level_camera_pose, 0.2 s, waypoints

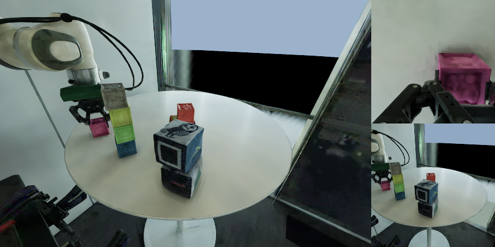R -327 294 479, 0 100 0, -87 0 -49, 50. Camera 324, 1 49 87, 100 -3 0
R418574370500600500413500451050

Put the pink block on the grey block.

R418571370500600500413500451009
